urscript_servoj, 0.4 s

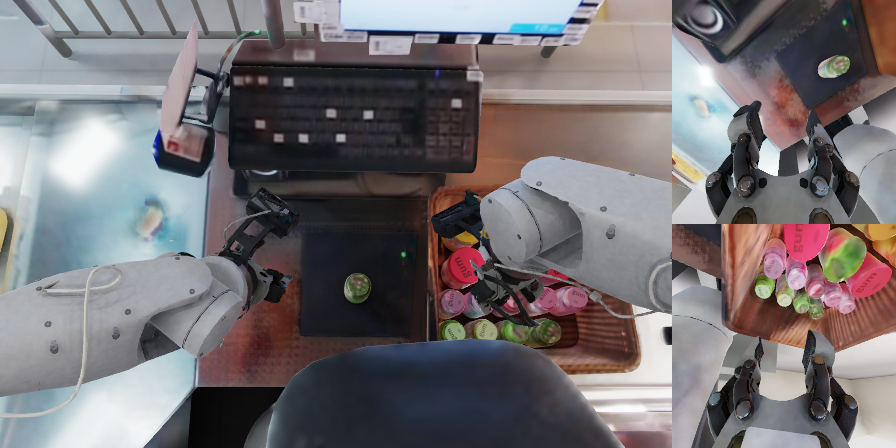R joints 67 -61 -59 -119 54 21 69, 270 -207 237, -24 -10 -97, 44 -90 -2, 57. L joints -53 -42 50 -136 -30 29 -30, 333 131 199, 33 -24 -91, -60 -80 0, 57. Camera 184 34 964, 27 -1 -96, -4 -100 0
servoj([1.1724, -1.0584, -1.0240, -2.0749, 0.9469, 0.3684, 1.2045]) # right
rq_move(136) # right
servoj([-0.9196, -0.7385, 0.8749, -2.3656, -0.5277, 0.5072, -0.5218]) # left
rq_move(134) # left

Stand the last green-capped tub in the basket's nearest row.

servoj([0.8881, -1.4721, -0.7711, -1.7090, 0.9524, 0.1983, 1.3002]) # right
rq_move(132) # right
servoj([-1.3300, -0.0836, 1.1541, -2.3834, -0.1059, 0.3049, -1.0633]) # left
rq_move(132) # left
